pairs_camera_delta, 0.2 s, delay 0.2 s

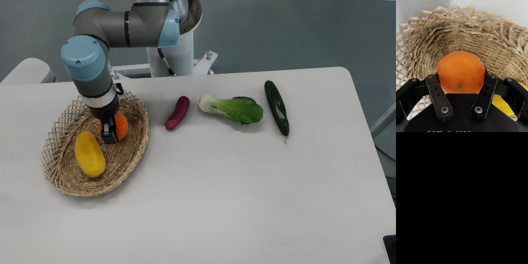R -221 -9 927, -2 45 89, 12 89 -45, 66. Camera 869, 2 -45 -89

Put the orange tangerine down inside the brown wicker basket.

position x=+0 y=+0 z=+3 rotation rx=+0.1 ry=+0.0 rz=+0.0 grip=-41
